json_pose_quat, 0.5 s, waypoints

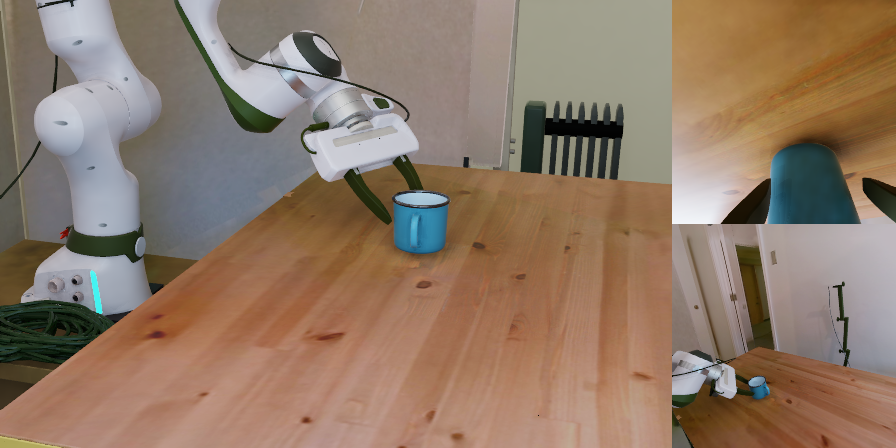R 500 25 50, 62 -37 -69, 54 84 2, 84. Camera 726 -1321 466, -23 92 -31, 97 24 0
{"arm": {"position": [0.500, 0.025, 0.050], "rotation": [0.379, 0.261, 0.882, -0.099], "gripper": 0.084}}

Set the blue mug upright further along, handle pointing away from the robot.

{"arm": {"position": [0.486, 0.059, 0.090], "rotation": [0.359, 0.421, 0.812, -0.185]}}
